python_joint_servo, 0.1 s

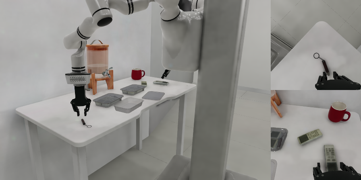R joints 4 51 -148 -97 25 11 59, 290 -411 73, 49 7 -87, 12 -99 -1, 62. L joints -37 -69 144 60 -89 -59 -138, 316 400 44, 0 0 -100, 79 61 0, 26. Camera -394 1014 425, 53 -80 -28, -83 -56 0
right.servo_j([0.076, 0.893, -2.583, -1.696, 0.437, 0.199, 1.028])
right.gripper.move(0.062)
left.servo_j([-0.651, -1.210, 2.519, 1.045, -1.551, -1.025, -2.412])
left.gripper.move(0.026)

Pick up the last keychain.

right.servo_j([0.044, 0.880, -2.581, -1.640, 0.427, 0.119, 1.014])
left.servo_j([-0.655, -1.210, 2.516, 1.042, -1.554, -1.028, -2.408])
left.gripper.move(0.025)
